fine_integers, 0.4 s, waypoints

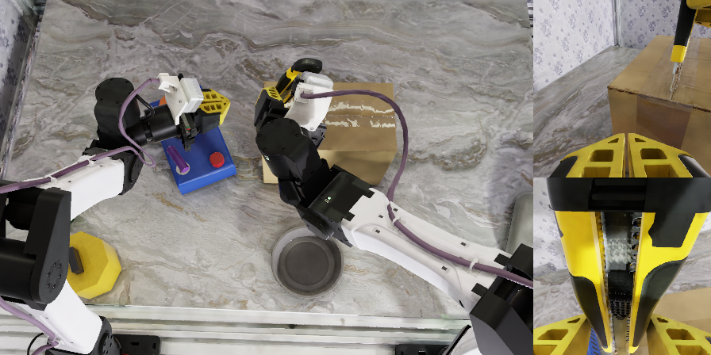R 393 -2 240, 95 14 -29, 2 -93 -37, 35. L 413 103 171, 41 -90 -14, -91 -42 0, 0. Camera -3 -5 935, 35 3 -94, 4 -100 -2
39251,-170,24008,-22820,2861,-16422,3470,41258,10329,17131,16438,-10538,14277,0

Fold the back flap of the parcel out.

39132,-3263,24185,-23010,2592,-16266,0,41254,10333,17151,16423,-10566,14303,0
